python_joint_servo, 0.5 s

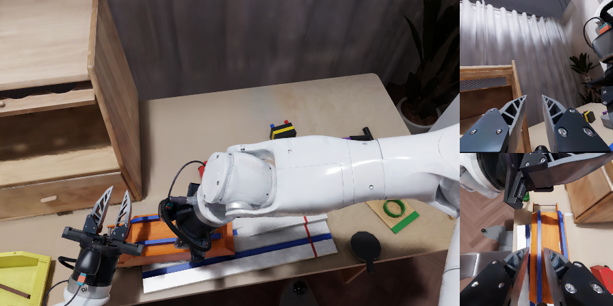R joints 4 -55 -21 -112 74 42 13, 337 55 145, 1 48 -87, 100 -3 0, 25. L joints 55 -25 6 -108 -6 -45 65, 404 158 220, 84 -38 38, -33 -92 -20, 23. Camera 88 -12 817, 54 -8 -84, -14 -99 0
right.servo_j([0.074, -0.963, -0.358, -1.960, 1.283, 0.732, 0.233])
right.gripper.move(0.025)
left.servo_j([0.969, -0.440, 0.098, -1.880, -0.113, -0.784, 1.136])
left.gripper.move(0.023)

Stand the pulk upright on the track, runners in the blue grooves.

right.servo_j([0.034, -1.048, -0.389, -1.881, 1.291, 0.690, 0.201])
right.gripper.move(0.026)
left.gripper.move(0.024)
